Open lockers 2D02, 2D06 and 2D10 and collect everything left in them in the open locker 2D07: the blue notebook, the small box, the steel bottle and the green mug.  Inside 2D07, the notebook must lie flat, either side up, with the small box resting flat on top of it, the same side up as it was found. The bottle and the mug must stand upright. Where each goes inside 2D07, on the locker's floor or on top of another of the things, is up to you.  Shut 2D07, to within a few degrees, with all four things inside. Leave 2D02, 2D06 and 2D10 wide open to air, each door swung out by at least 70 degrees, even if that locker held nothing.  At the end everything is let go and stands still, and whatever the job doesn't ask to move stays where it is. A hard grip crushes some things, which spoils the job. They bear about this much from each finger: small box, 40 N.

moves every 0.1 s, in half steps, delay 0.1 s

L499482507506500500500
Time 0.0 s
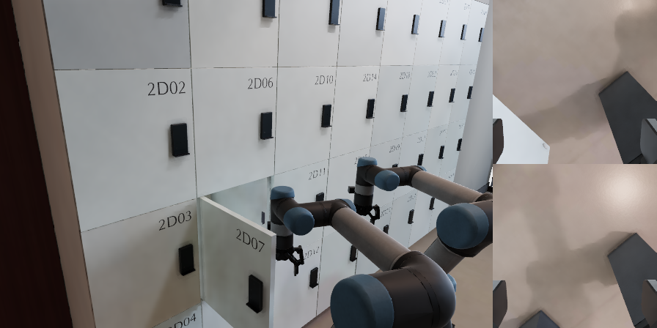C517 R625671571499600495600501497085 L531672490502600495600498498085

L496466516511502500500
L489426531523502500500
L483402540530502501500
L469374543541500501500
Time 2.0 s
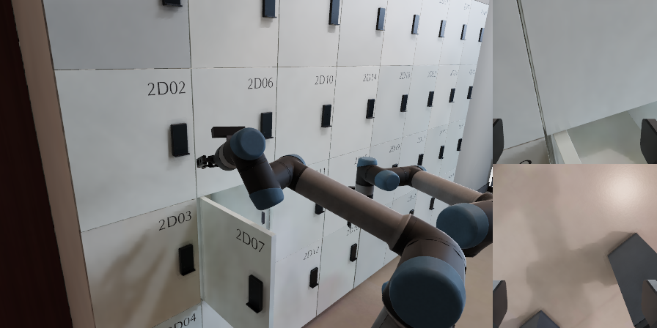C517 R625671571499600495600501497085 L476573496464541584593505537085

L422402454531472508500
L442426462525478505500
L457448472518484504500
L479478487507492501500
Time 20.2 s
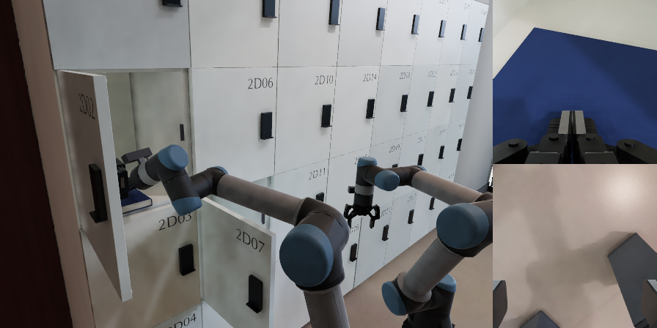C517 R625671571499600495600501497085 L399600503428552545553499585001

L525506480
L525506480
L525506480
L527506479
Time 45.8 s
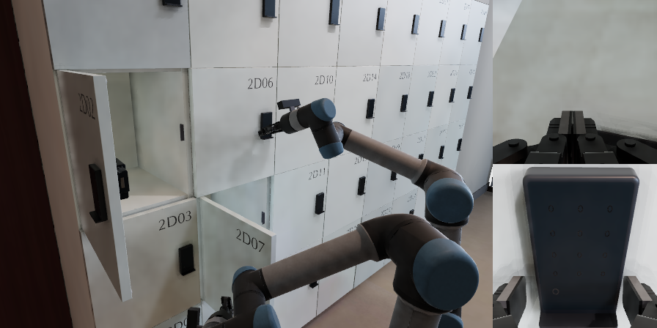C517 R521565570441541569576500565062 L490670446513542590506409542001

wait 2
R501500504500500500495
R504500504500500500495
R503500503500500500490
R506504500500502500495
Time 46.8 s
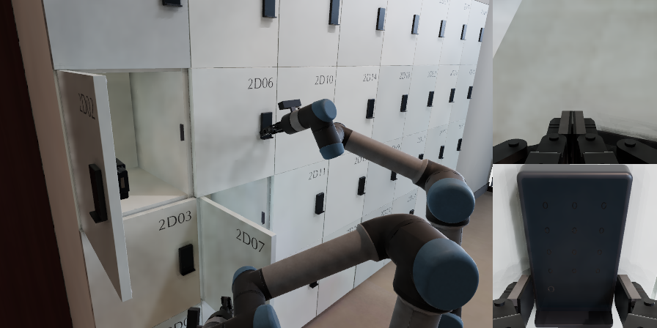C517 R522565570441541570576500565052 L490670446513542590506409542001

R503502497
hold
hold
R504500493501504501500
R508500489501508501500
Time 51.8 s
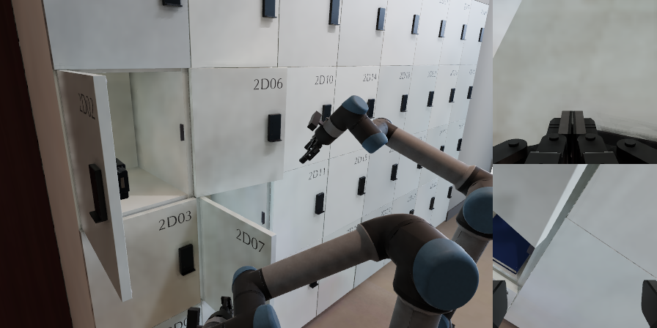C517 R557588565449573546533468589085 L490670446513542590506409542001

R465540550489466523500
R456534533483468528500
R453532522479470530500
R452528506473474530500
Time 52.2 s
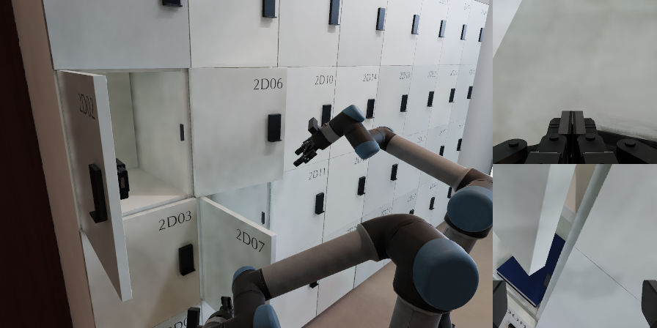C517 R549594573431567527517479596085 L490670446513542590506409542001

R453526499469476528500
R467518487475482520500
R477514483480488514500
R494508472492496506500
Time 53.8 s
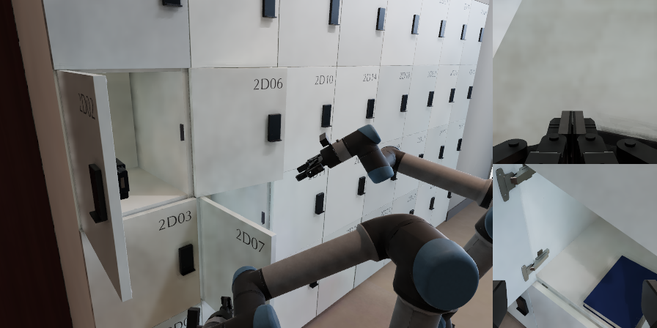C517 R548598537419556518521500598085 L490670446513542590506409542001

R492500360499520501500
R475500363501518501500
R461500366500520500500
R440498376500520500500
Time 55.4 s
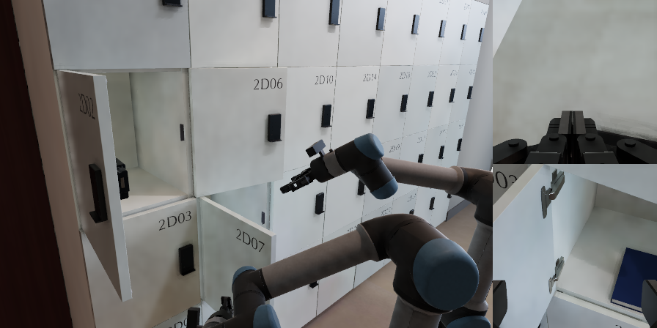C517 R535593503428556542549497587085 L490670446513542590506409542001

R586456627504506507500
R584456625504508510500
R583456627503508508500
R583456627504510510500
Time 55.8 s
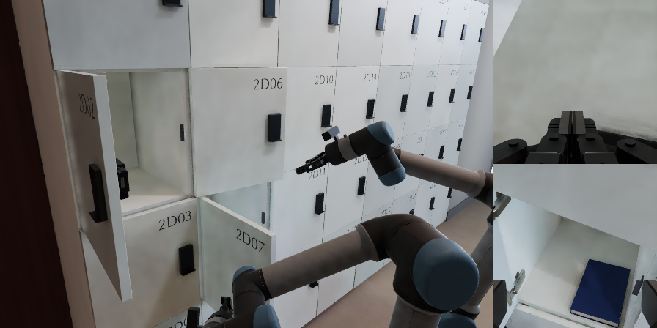C517 R550585525428552546552497585085 L490670446513542590506409542001

R584456625504512510500
R583456624506514511500
R583456624506516511500
R583458624509516511500
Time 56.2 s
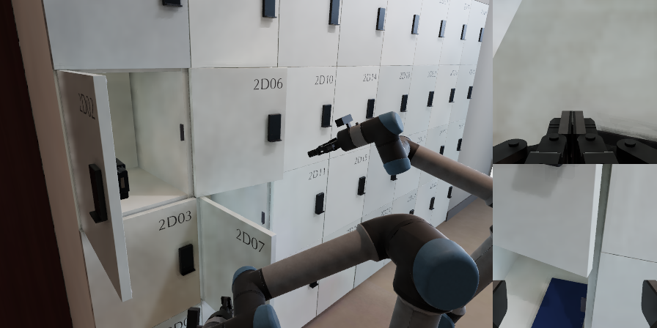C517 R565577548428546553558499581085 L490670446513542590506409542001

R586458624509516511500
R587458622509516511500
R587456622509518511500
R587456620510518513500
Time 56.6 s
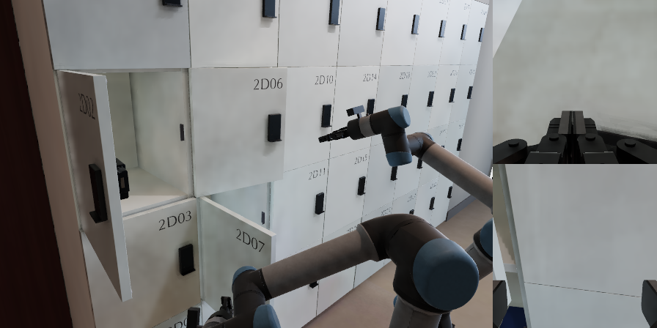C517 R580569571431538562567499575085 L490670446513542590506409542001

R588454618510516513500
R590452617511514511500
R590452617510512510500
R588456610511510508500
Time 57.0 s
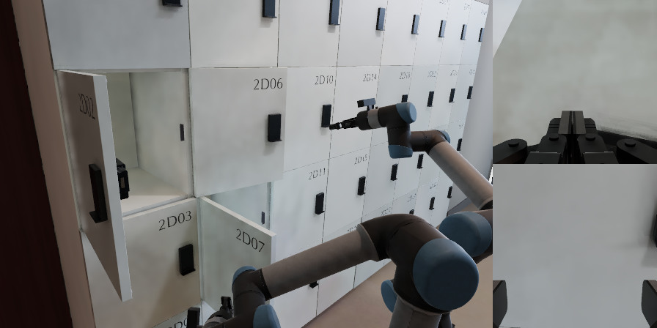C517 R595561593435529570574500568085 L490670446513542590506409542001

R584458603510508510500
R566470576509504506500
R548476556507502504500
R524488527
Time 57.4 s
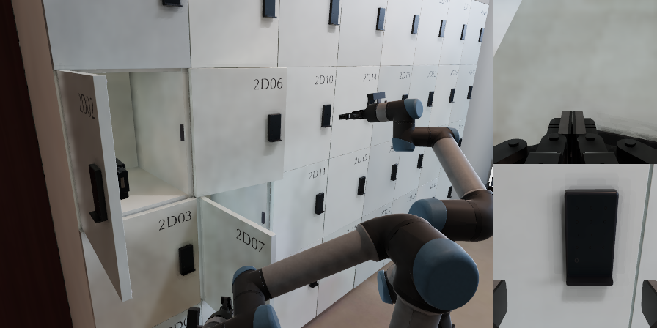C517 R609554610437522574576501565085 L490670446513542590506409542001

R510494513
hold
hold
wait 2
R486500489497500500483
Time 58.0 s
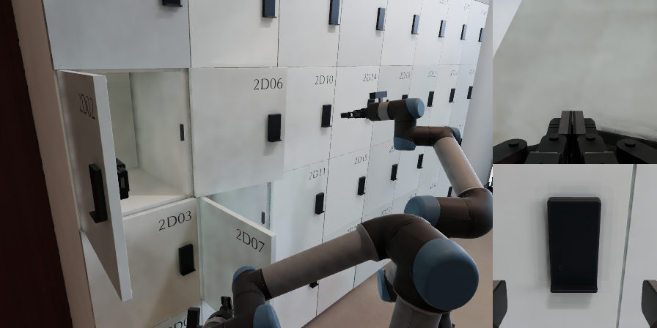C517 R611553612437520575577500564085 L490670446513542590506409542001

R473502479496502499483
R440506455491502497483
R419508437490502496500
R396508417487502496500
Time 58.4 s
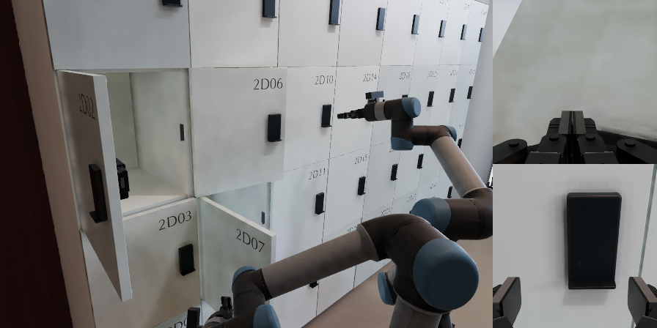C517 R604554607438524575577501564068 L490670446513542590506409542001

R392510413487502496500
R388510409487502496500
R389512407489500494500
R388512406489502494500
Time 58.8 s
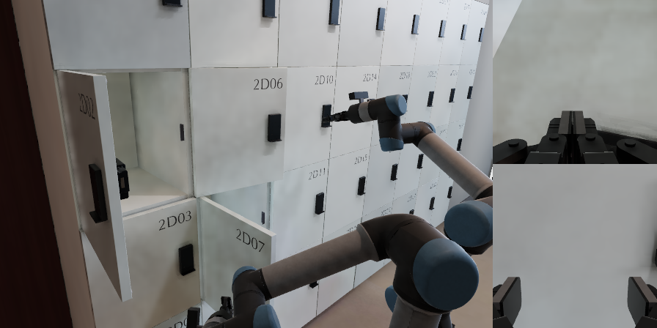C517 R585556592440531573578504562068 L490670446513542590506409542001

R389512407490502493500
R388512406490506493500
R391512406493506493500
R391512406494510494500
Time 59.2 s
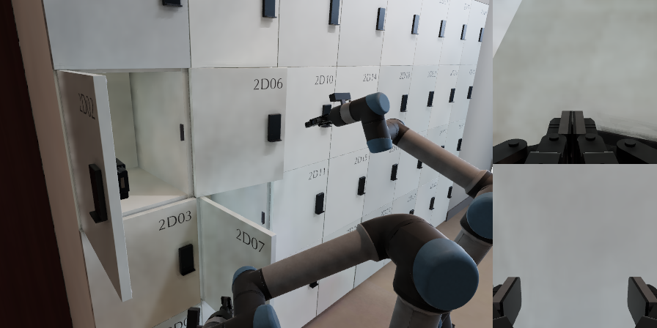C517 R565558575443538573580504560068 L490670446513542590506409542001

R389512407497510494500
R391510409500514494500
R391512409503514494500
R408510440504512496500
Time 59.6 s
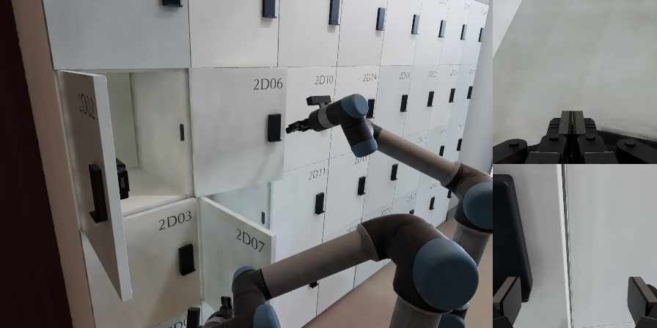C517 R545560559450541576584502554068 L490670446513542590506409542001

R422512468503508497500
R451512510
R463514526
R480512534500500500494
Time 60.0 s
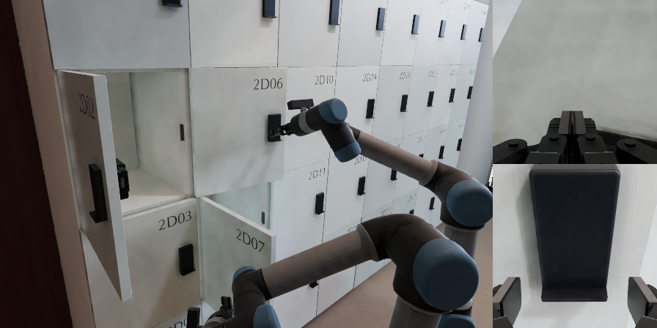C517 R532563554454541579586500550068 L490670446513542590506409542001

R485508527500500500494
R493504513500500500494
R496502507
hold
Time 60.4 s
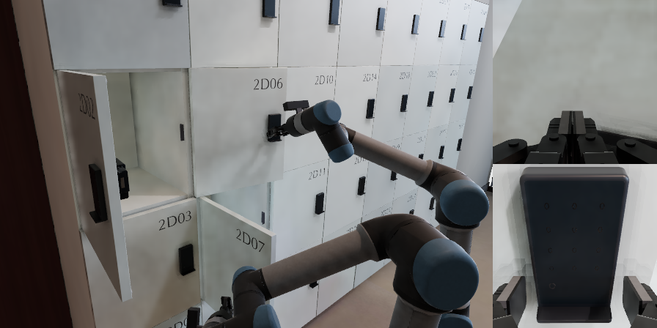C517 R529564558454541579586500550062 L490670446513542590506409542001

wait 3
R500500503500500500495
R499500504500498500495
R499500504500498500490
R497500503500500500495
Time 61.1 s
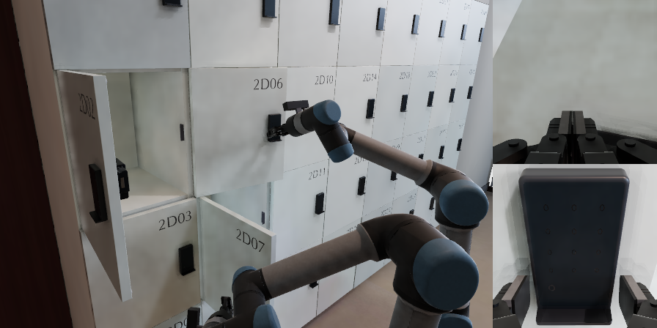C517 R529564559454541579586500551057 L490670446513542590506409542001

R501500501500500500495
hold
R501502499500500500494
R501500499500500500494
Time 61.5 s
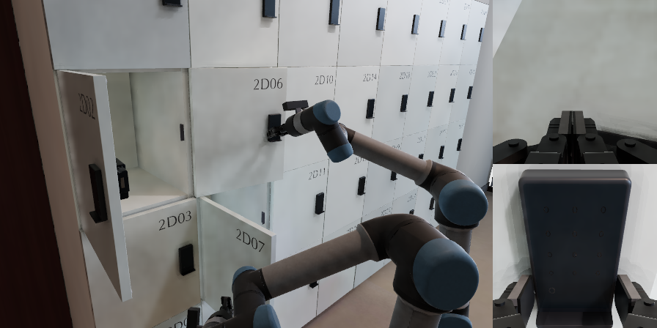C517 R529564559453541578586500551052 L490670446513542590506409542001

R501500499500500500494
hold
R506500489500504500500
R511500480500508500500
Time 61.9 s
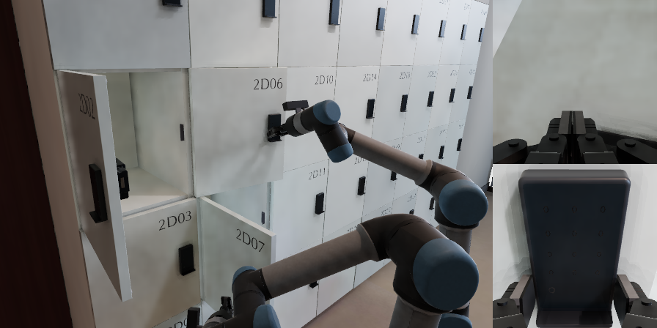C517 R529564559454541579586500551050 L490670446513542590506409542001

R515500467500514500490
R517500463500516500490
R517500460500516500490
R517500460500516500490
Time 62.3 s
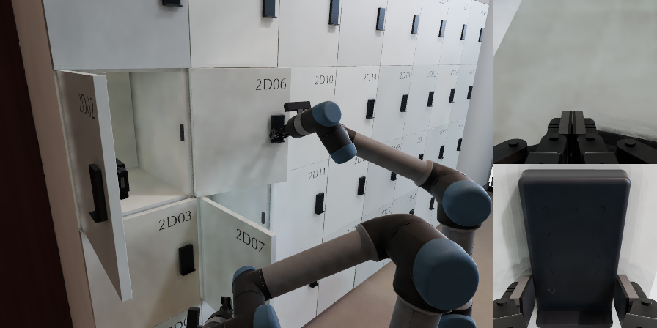C517 R532564553460541582590500544050 L490670446513542590506409542001

R514500460500516500490
R514500460501516499490
R510500467501514499490
R508500472500512500490
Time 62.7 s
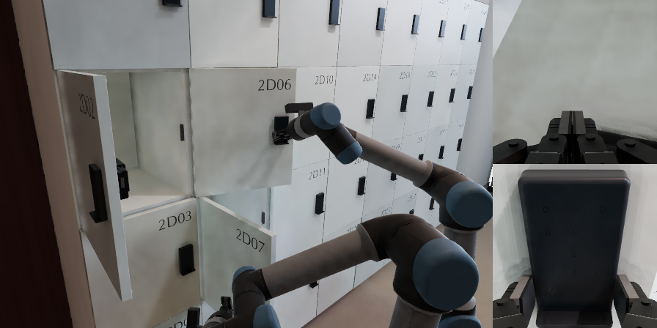C517 R534564546468541586594500535050 L490670446513542590506409542001

R506500486500508500490
R503502494
hold
hold
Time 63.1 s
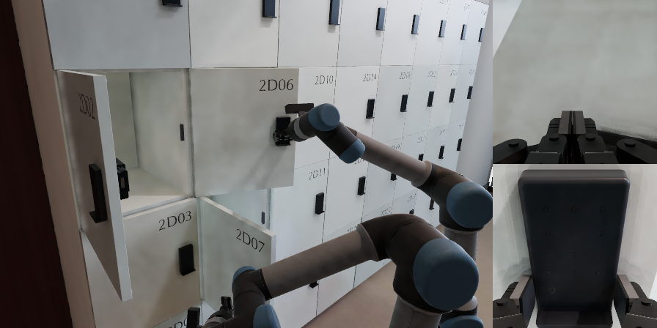C517 R535564543471541587595500531050 L490670446513542590506409542001

hold
R500500503501500499535
R500500503501500499535
R500502503500500500536
R500502500500500500526
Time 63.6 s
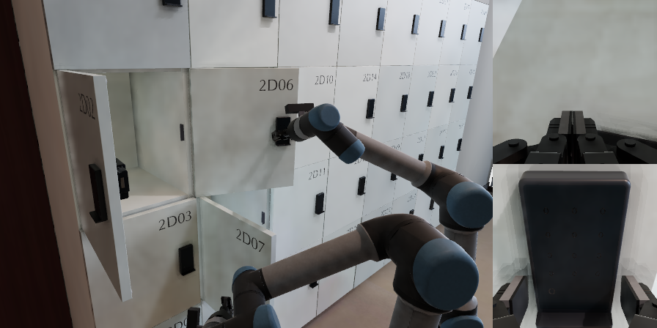C517 R535564543471540587595500531065 L490670446513542590506409542001

R507496487499500499514
R514490474499498496500
R531502483494486483500
R544518498491476469500
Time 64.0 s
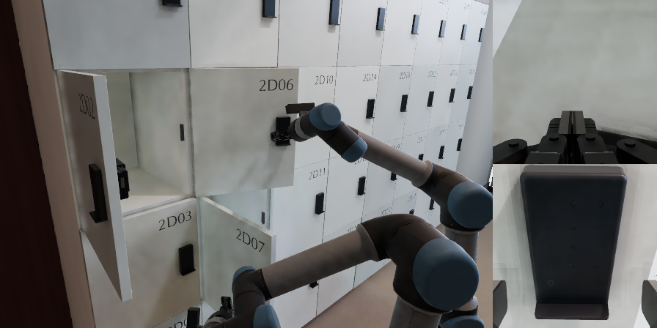C517 R536564541472542586595498532085 L490670446513542590506409542001

R560534519488464458500
R565540528487460453500
R567544538487454456500
R562544539487454459500
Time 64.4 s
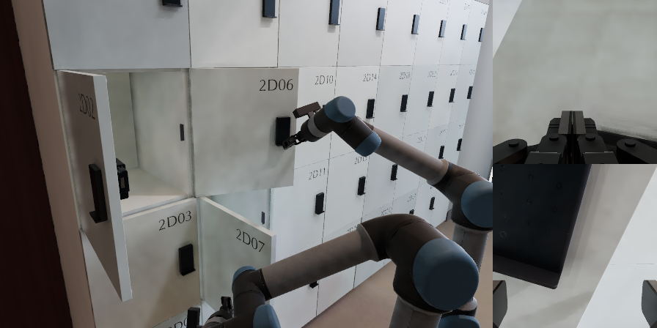C517 R546570544467556576582478552085 L490670446513542590506409542001

R553542541490456468500
R546536539493460470500
R534534542496462479500
R530534544494464483500
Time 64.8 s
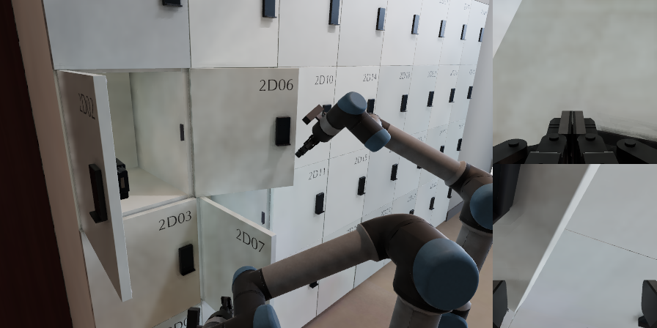C517 R555578552462568562559466573085 L490670446513542590506409542001

R519538552493462490500
R512538556494462494500
R493540561494460503500
R482540561494462511500
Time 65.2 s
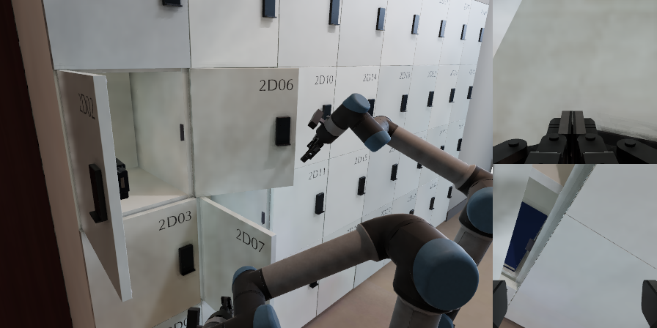C517 R558585562453573549538466586085 L490670446513542590506409542001

R466538554490464518500
R459536547487466524500
R452532531482468527500
R451532522479470530500
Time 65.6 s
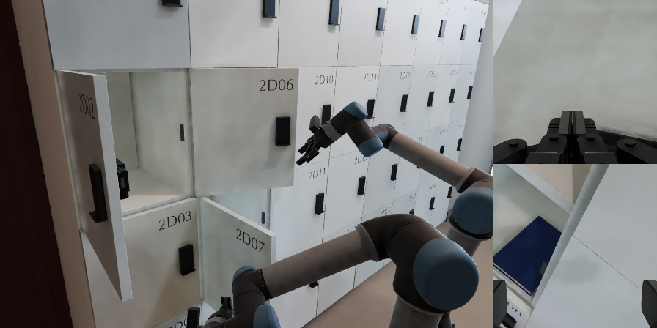C517 R553592571436569532521476595085 L490670446513542590506409542001

R452526506473472530500
R452524497470474530500
R463516486475482523500
R474510480482488516500
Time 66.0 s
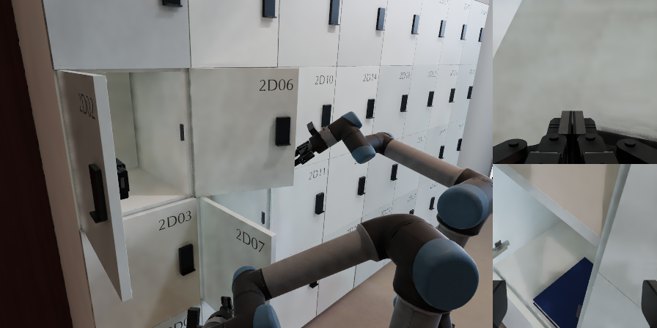C517 R544597572420559509507494600085 L490670446513542590506409542001

R493504470492496506500
R500502466
R510502459500504500500
R511500455500506500500
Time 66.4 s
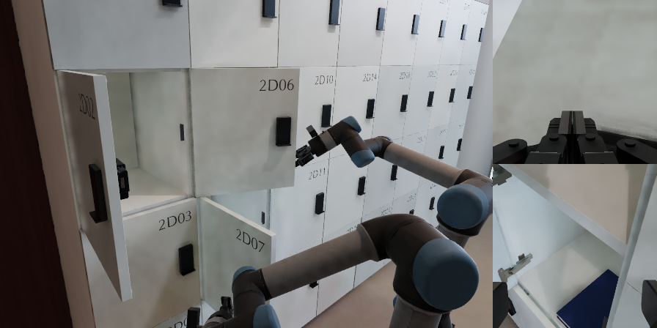C517 R543598567418556504505500600085 L490670446513542590506409542001

R515498448501508501500
R517498443501508501500
R518496431500508503500
R519498421499510501500
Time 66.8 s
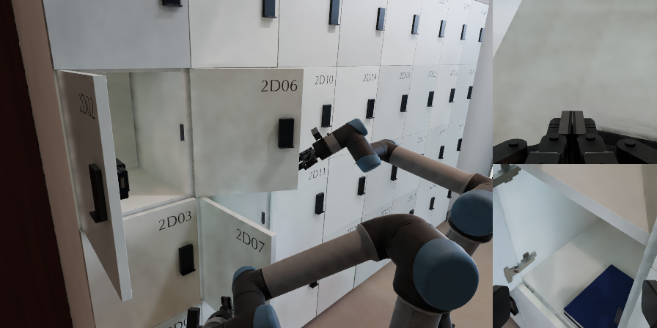C517 R545598559418556509510500599085 L490670446513542590506409542001

R518498402500512500500
R516498390500514500500
R509498371500518500500
R506498363500518503500
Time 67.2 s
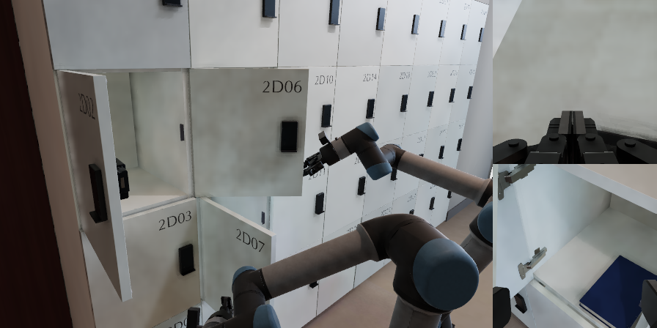C517 R549598542419557515519500598085 L490670446513542590506409542001

R496496356501520501500
R489496357500518503500
R471496359499518501500
R460496364499518501500
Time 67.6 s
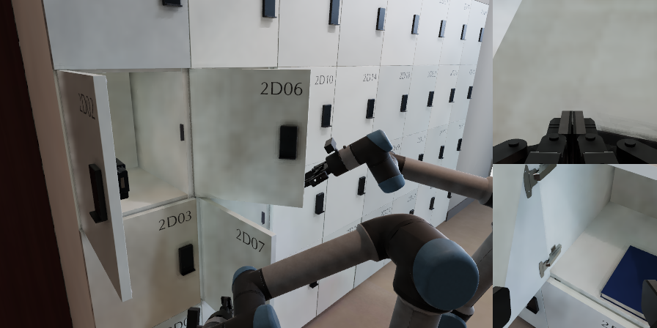C517 R548598517421556526531500595085 L490670446513542590506409542001

R437496373500518500500
R426496382501518501500
R416498400501516501500
R417498413499516501500
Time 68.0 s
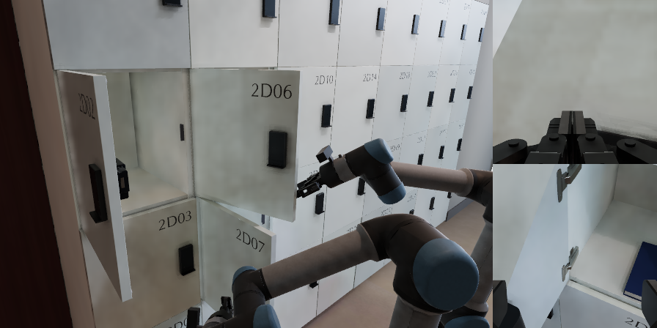C517 R537598495425556535542499591085 L490670446513542590506409542001

R426498435499512501500
R437496447499510501500
R474492489501504499500
R506486523
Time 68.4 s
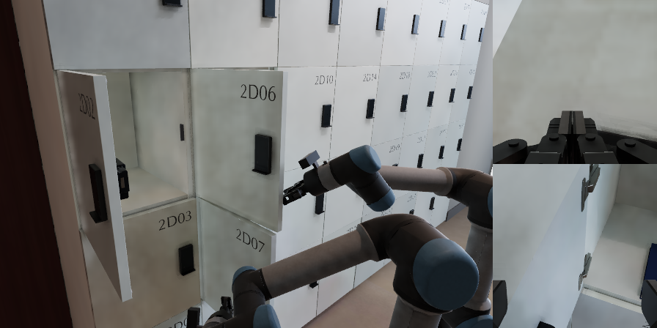C517 R525598484428556541549500587085 L490670446513542590506409542001

R549476573503498497500
R569468599504498499500
R584460620
R584460620503500503500
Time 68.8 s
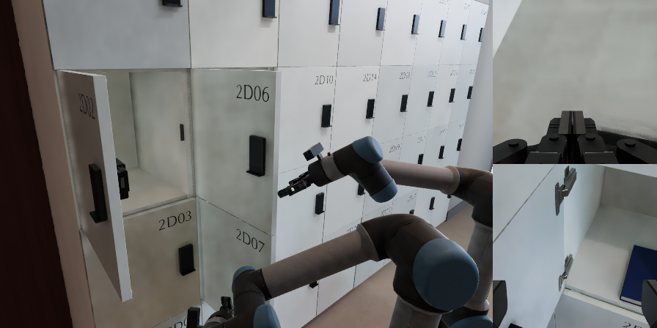C517 R533594497429556542549497587085 L490670446513542590506409542001

R584458623503502506500
R583458624503504508500
R583454624503506508500
R581454623504508510500
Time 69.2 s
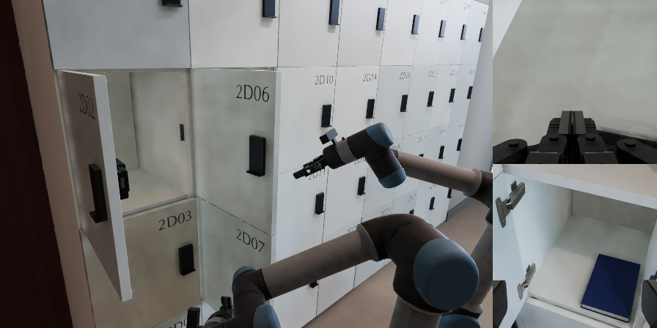C517 R547586519428553544550497586085 L490670446513542590506409542001

R581454623504510510500
R580454624506512511500
R581454623506514511500
R581454623507514513500
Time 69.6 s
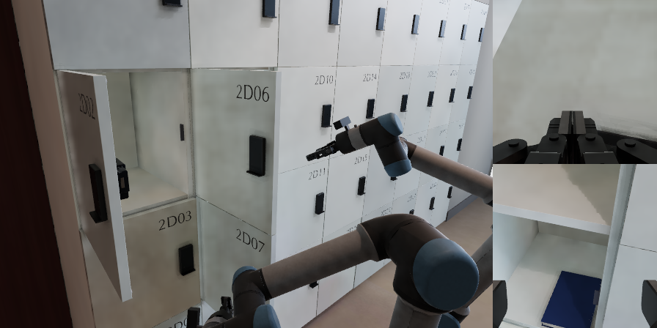C517 R562578542428548550556498583085 L490670446513542590506409542001

R581454623507516513500
R581454623507516513500
R583454621509518511500
R584454620509516511500
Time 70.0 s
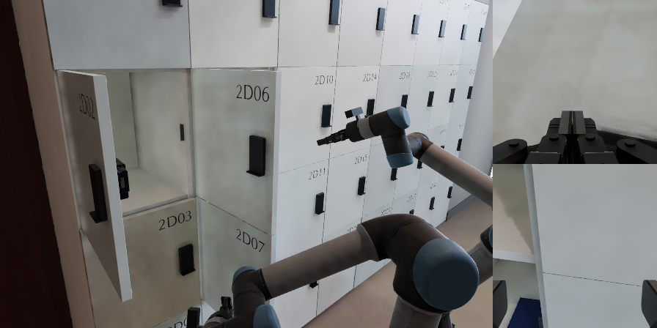C517 R577570565430540560565500576085 L490670446513542590506409542001

R586454618511516511500
R586452618511516511500
R588450615511514511500
R588450615511512511500
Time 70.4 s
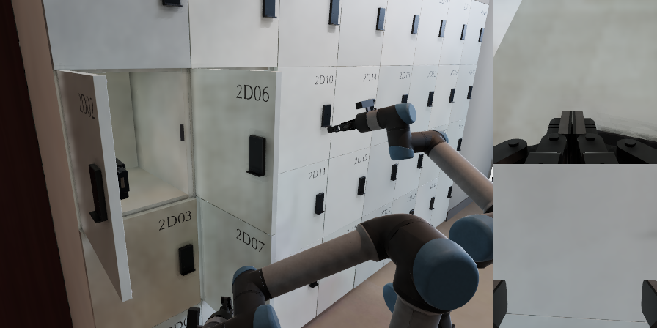C517 R592563587435532569573500569085 L490670446513542590506409542001

R586452607511508511500
R581456603511506508500
R563466576509504506500
R546474556507502504500
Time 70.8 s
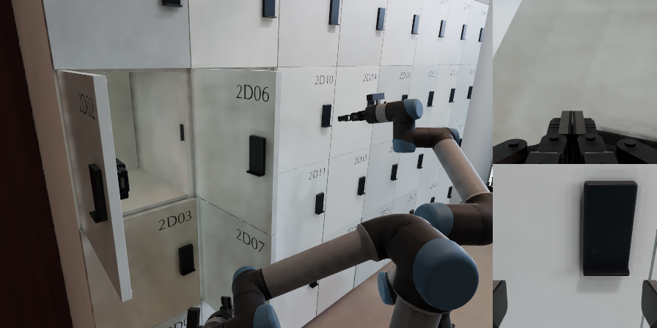C517 R608555606437523574576501565085 L490670446513542590506409542001

R520486525
R509492511
R499496499
R499496499
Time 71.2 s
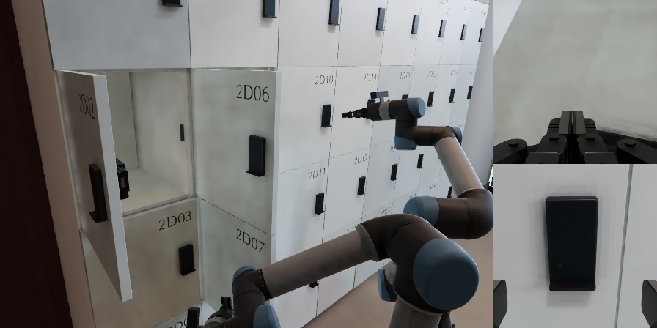C517 R612553612437521575577501564085 L490670446513542590506409542001

R499496499
R499496499
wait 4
R492506511497500497483
R480514523493500493483
R461528546484500487483
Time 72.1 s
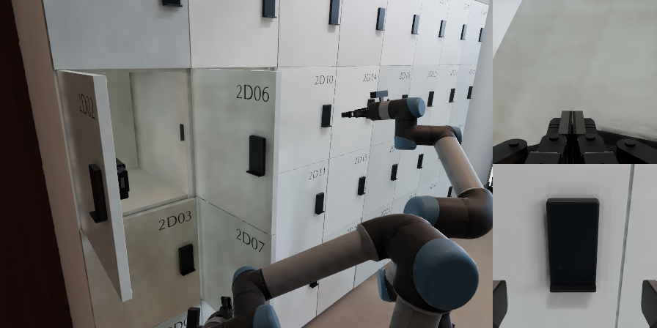C517 R611553612437522575577500564078 L490670446513542590506409542001

R448538561480500483500
R442542567480500483500
R444542563482500485500
R455532548489500492500
